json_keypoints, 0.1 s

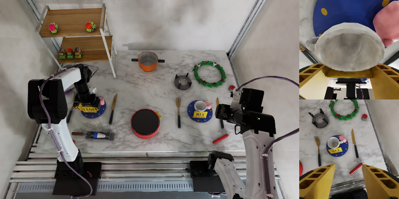R 202 -354 197, 53 -13 -84, -23 -97 1, 55. L 303 305 41, -26 1 -96, -4 -100 0, 69. Camera -109 -6 850, 50 -1 -86, -1 -100 1
{"right": {"points": [138.8, -338.6, 297.5, 210.9, -317.6, 196.6, 193.7, -390.7, 197.1]}, "left": {"points": [334.6, 303.5, 156.4, 301.2, 260.9, 40.5, 304.6, 349.5, 40.9]}}

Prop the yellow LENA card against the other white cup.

{"right": {"points": [138.8, -338.6, 297.5, 210.9, -317.3, 196.6, 193.6, -391.1, 197.1]}, "left": {"points": [336.3, 304.6, 153.4, 302.3, 264.4, 38.1, 305.6, 346.4, 37.7]}}
